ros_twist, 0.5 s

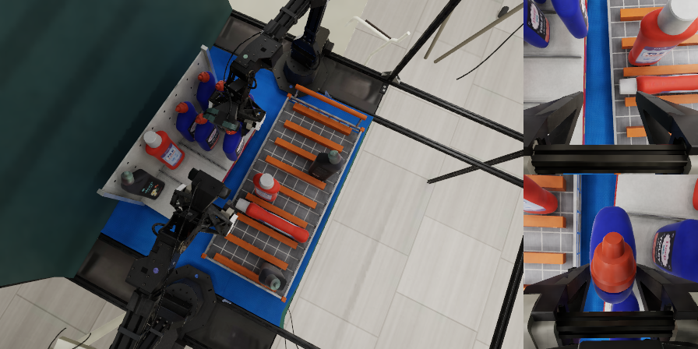R 63 -72 245, -1 39 -92, 100 3 1, 43. L 1 131 317, -3 -57 -82, -100 7 -1, 52. Camera -139 164 1029, 9 -19 -98, -90 -44 0

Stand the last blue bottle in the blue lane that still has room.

right_twist: {linear: {x: 0.026, y: 0.000, z: -0.032}, angular: {x: -0.01, y: 0.00, z: -0.10}}
right_gripper: {position: 0.000}
left_twist: {linear: {x: -0.028, y: 0.028, z: 0.005}, angular: {x: -0.07, y: 0.02, z: -0.02}}
left_gripper: {position: 0.053}
